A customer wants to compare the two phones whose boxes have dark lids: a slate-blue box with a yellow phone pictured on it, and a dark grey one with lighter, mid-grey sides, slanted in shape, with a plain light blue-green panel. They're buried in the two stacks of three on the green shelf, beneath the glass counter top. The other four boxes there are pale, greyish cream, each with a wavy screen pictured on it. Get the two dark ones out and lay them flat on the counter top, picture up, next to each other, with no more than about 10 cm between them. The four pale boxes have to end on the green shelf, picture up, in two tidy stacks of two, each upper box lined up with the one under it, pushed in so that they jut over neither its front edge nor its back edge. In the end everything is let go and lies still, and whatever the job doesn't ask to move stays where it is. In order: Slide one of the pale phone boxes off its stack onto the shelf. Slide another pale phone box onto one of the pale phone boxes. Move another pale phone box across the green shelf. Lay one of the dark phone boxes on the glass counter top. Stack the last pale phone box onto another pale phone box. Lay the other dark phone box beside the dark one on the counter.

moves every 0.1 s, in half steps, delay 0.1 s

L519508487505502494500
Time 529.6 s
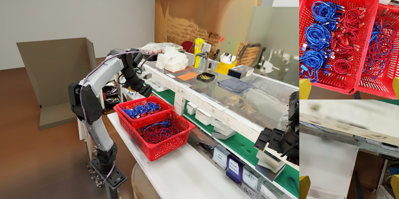C530 R599600333532588534572501431094 L489603439531588536574501433094

L538514474510506488500
L559518461515508482500
L572506461523508473500
L569498474525504471500
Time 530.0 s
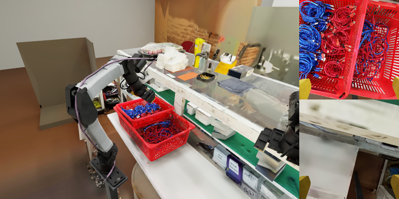C530 R599600333532588534572501431094 L494608434536586535570500429094

L572496480524500468500
L576496481526498467500
L576496481526500467500
L576492481525500464500
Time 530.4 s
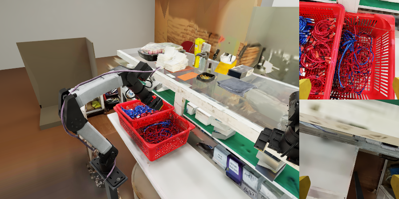C530 R599600333532588534572501431094 L505612426548578540565499424094

L578488482527498462500
L576486481527498462500
L578488482527498462500
L580488483527498462500
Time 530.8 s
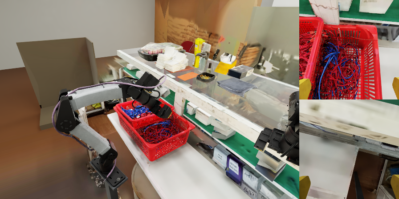C530 R599600333532588534572501431094 L517616419559568544560499420094

L580488483524498463500
L581486479525500461500
L585484477525500458500
L581486479525500461500
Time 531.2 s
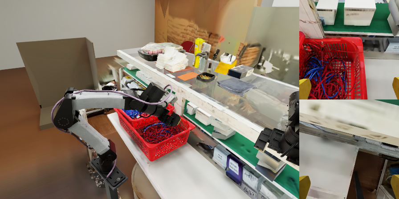C530 R599600333532588534572501431094 L528619414569555547556500417094

L580482476524500460500
L582478475525500458500
L577476474523502457500
L579478472525502458500
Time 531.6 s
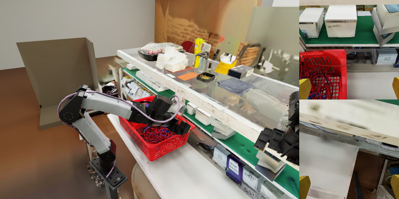C530 R599600333532588534572501431094 L540623407577541549553501415094

L580474471525502458500
L577472468523502457500
L570462470521502457500
L560452475516498459500
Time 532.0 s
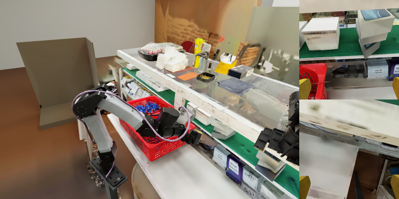C530 R599600333532588534572501431094 L553627401583526549550504413094

L552446481515498460500
L545446483511498465500
L540444487510498469500
L534444487508498472500
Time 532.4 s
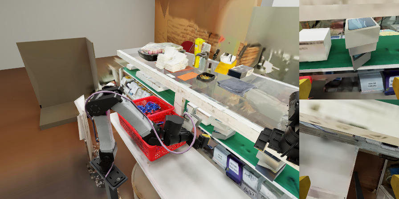C530 R599600333532588534572501431094 L560627398586514549549504413094

L527454489508498475500
L522466490507498480500
L521476491506498484500
L520478488506498484500
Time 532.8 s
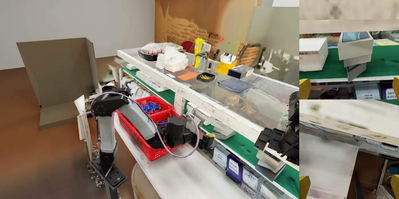C530 R599600333532588534572501431094 L564624396587505550550502413094

L520476488506498484500
L516476490504498485500
L512476495503500490500
L508474496503500490500
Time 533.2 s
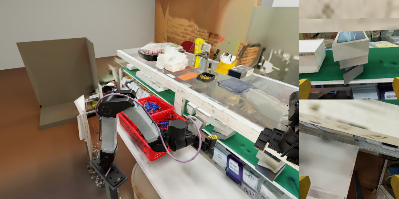C530 R599600333532588534572501431094 L566625395586502550550502414094

L507474498502500491500
L507478498501500493500
L507480498501500493500
L507484498
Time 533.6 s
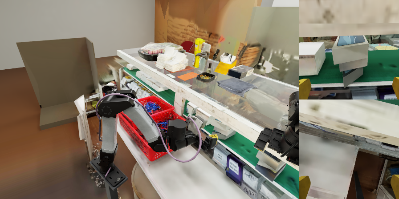C530 R599600333532588534572501431094 L567623395586499550550501414094

L504492498
hold
hold
hold
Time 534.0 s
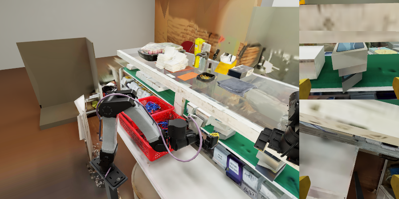C530 R599600333532588534572501431094 L567622395586497550550501414094

hold
L521504510
L542506522500498503500
L560506535
L562508542
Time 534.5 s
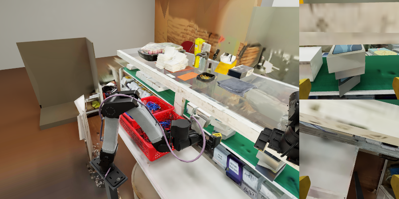C530 R599600333532588534572501431094 L571621395586497551551500414094

L543514533
L538518527501504508500
L534520521501504508500
L536516523499504507500
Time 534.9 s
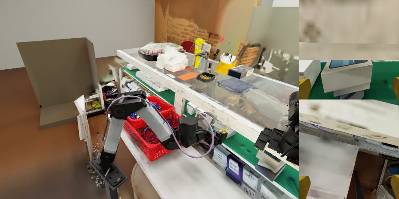C530 R599600333532588534572501431094 L579621400585496552552500415094

L532518521499502507500
L521518515499504507500
L518516513499504507500
L517516514499504507500
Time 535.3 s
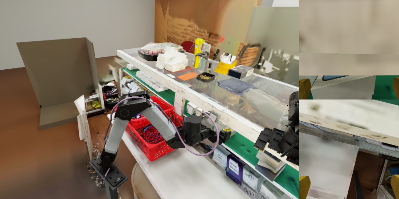C530 R599600333532588534572501431094 L583622402585496552552500415094

L518514515500502506500
L517514517500502506500
L514516514499502507500
L507512511500502506495
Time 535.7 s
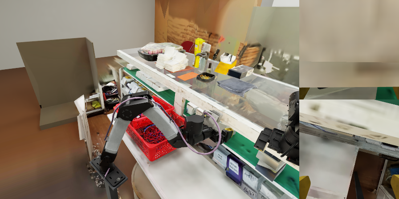C530 R599600333532588534572501431094 L586622404586496552552500414094

L502508507499502504495
L499510507499502504492
L499510507499502504495
L499510507
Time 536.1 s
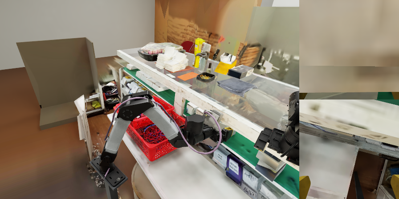C530 R599600333532588534572501431094 L586622404586496551551500414086

L499510507
L499510507
L499510507
L499508504499502504491
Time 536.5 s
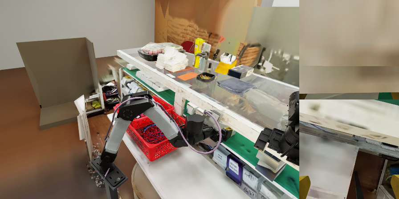C530 R599600333532588534572501431094 L586622404586497551551501414085

L499506502500502503491
L498504499499500502495
hold
hold
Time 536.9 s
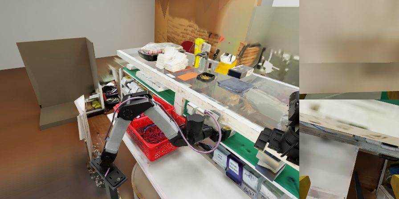C530 R599600333532588534572501431094 L587623405586498550550502414077

hold
L497498500500500500460
L497498500500500500460
L498498499500500500460
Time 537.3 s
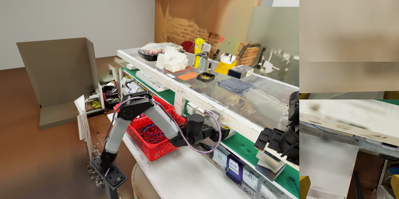C530 R599600333532588534572501431094 L586623405586498551551501414066

L498498499500500500460
L498498499500500500460
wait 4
L497454497502500488490
L496408499501500477490
L494408500501500474490
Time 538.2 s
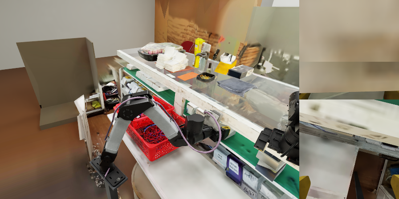C530 R599600333532588534572501431094 L586623405586499551551501414066

L494408500500500472490
L486404488502500470490
L477402481502502470490
L498408465500502472490
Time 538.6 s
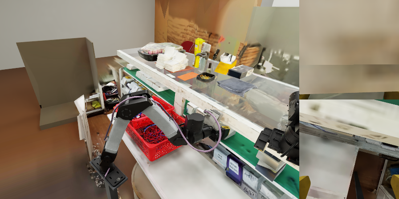C530 R599600333532588534572501431094 L586623405586500551551502414066

L527416447499502470490
L541418445499502470490
L553422437497502469490
L556430437499500470490
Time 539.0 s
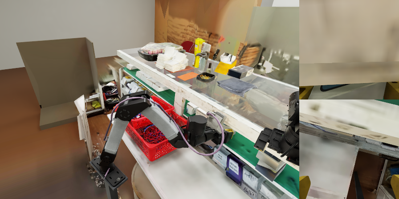C530 R599600333532588534572501431094 L588622397588501548548502412066

L548434446498498472490
L549434442498498472490
L550432438496498471490
L548428446496496471490
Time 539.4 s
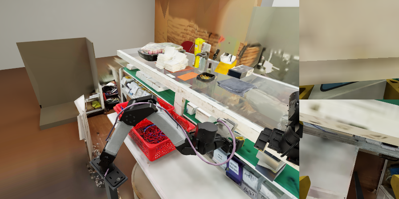C530 R599600333532588534572501431094 L595624387589501546546503411066

L540454455495498469490
L531480469495496469490
L523478485495496469490
L514486502496494471490
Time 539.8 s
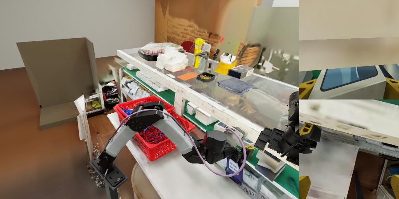C530 R599600333532588534572501431094 L601629379589502545545504411066

L508480512495494469490
L503476515494494466490
L502466513494494466490
L511458512496496465490
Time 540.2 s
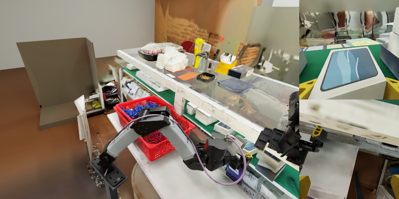C530 R599600333532588534572501431094 L602638379589504546546505411066

L522446514494496461490
L531452519497496466490
L539456522498496472490
L532456521498498475490
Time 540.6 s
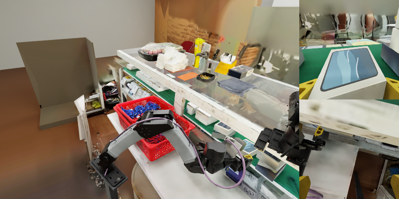C530 R599600333532588534572501431094 L603640379588501547547502412066

L521464518498498480490
L515470510500498484490
L512476508500498487490
L512482508501498490490
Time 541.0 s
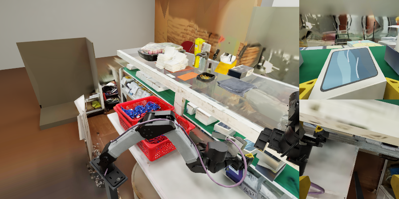C530 R599600333532588534572501431094 L605640381588500547547502412066

L512488508501498493490
L512494508
L510500506503498497490
L510498506
L510498506
L512498508
L510498506
L512498508
L510498506
L508498506
L503498505
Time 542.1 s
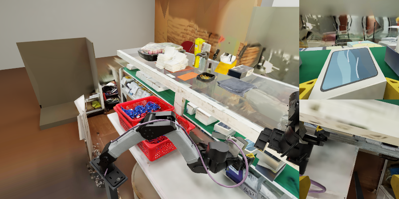C530 R599600333532588534572501431094 L606640381588499547547502412066

L500500506
L499500504
L499500504
hold
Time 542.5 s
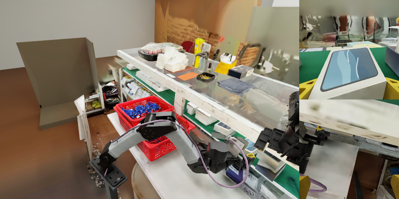C530 R599600333532588534572501431094 L606640381588499548548502412066

hold
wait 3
L500500503498500499519
L500500503498500499519
L500500503498500499517
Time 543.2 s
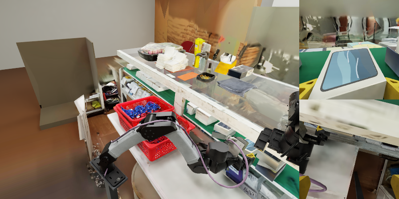C530 R599600333532588534572501431094 L606640382588498548548502412075

L501504493
L500508482
L500508484
L478498476
L455490467499502502500
L430488456
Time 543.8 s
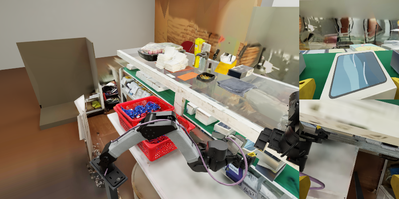C530 R599600333532588534572501431094 L606640383588497548548502412084

L415480452
L426468464
L422454481498496490500
L416444497499492486500
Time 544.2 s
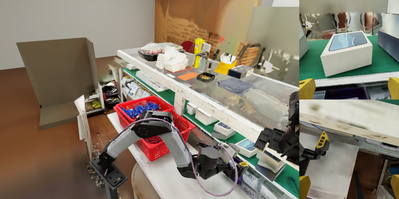C530 R599600333532588534572501431094 L595644375589501546546505411084

L420446505499492486500
L434438531500488484505
L446436554501486483505
L452438569503484484500
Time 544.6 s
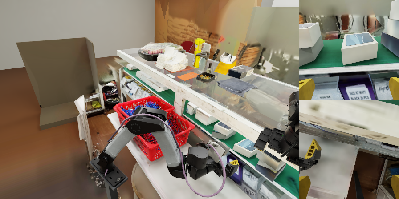C530 R599600333532588534572501431094 L584641376587499549549503413087

L462446560502486488500
L466450555503486490500
L468454544503490490500
L468458541504492493500
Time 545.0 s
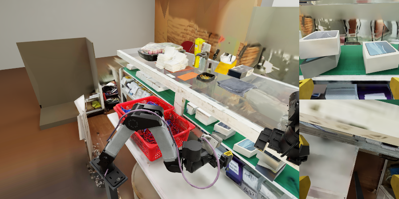C530 R599600333532588534572501431094 L580637384584495554555502416088

L471460541504492493500
L473460535504492493500
L477462527504494493500
L479468519502496494500
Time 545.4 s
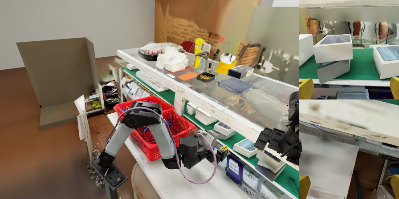C530 R599600333532588534572501431094 L577635389581492557558502418088

L480470520502496494506
L482470521502496494506
L481470526504494495500
L481470526503494497500
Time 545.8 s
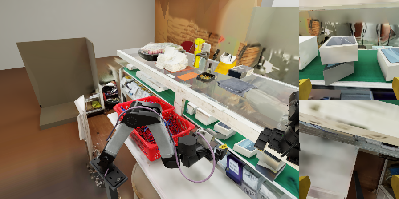C530 R599600333532588534572501431094 L576634392580491559559502419093

L483470520
L484472513
L485474508
L486478507
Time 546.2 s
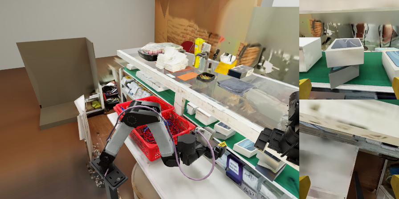C530 R599600333532588534572501431094 L576633394580491560560501420093

L486478507
L488478508
L489480507
L495490506
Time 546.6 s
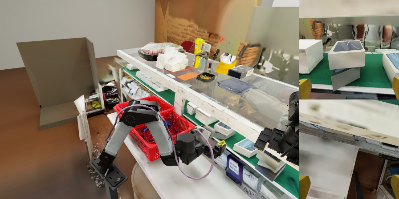C530 R599600333532588534572501431094 L575631394579489560561501420093

L497502503
L500508500
L500508500
L501506498
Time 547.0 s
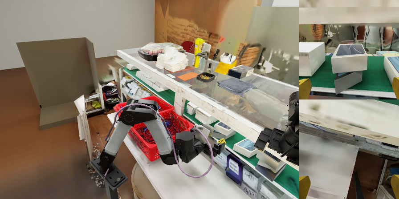C530 R599600333532588534572501431094 L574630395579489560561501421093

L501506498
L501504498
hold
hold
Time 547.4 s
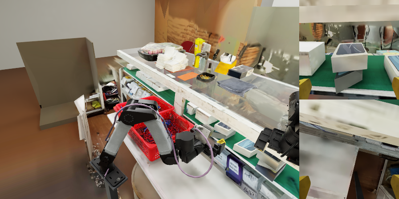C530 R599600333532588534572501431094 L574630395579489561561501421093

L518506513
L536510525
L557510538501502498500
L567514538
L552518523503506500500
L545516515502508501500
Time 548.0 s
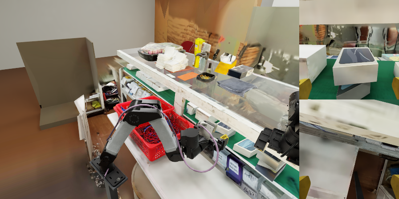C530 R599600333532588534572501431094 L580630402577488563563501423093

L543514511503508500500
L547510513501508498500
L541512514501506498500
L529514506502506501500
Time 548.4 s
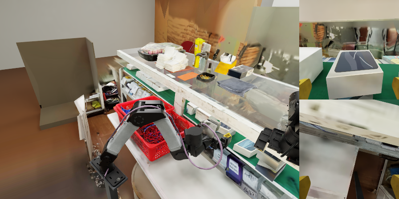C530 R599600333532588534572501431094 L585630405577487562563501422093

L527512502502506501500
L527510502502506501500
L529508506500506500500
L528510508
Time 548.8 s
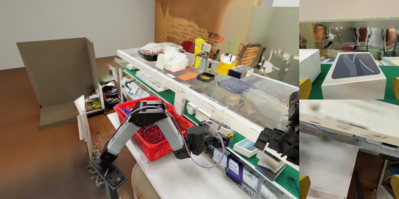C530 R599600333532588534572501431094 L587630406578486561562501422093

L523512504
L517510499500506500500
L514508493501506498500
L512508495501506498491
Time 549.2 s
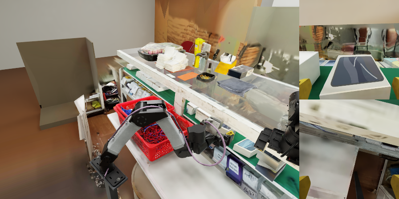C530 R599600333532588534572501431094 L589629408578486561562502421093

L512508495501504498491
L511508496501504498495
L511508496
L511508496
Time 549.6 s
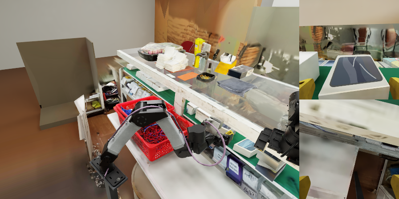C530 R599600333532588534572501431094 L589630407579486560561502421085

L508506496
L505500497500502497492
L503494500498502496492
L503492500498500496495
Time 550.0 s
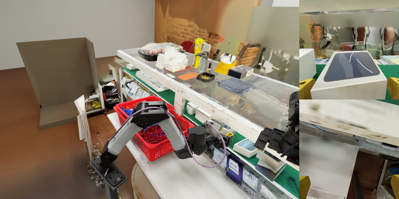C530 R599600333532588534572501431094 L590631407579487559560502420080

L500496500
hold
hold
L499504502499500502460
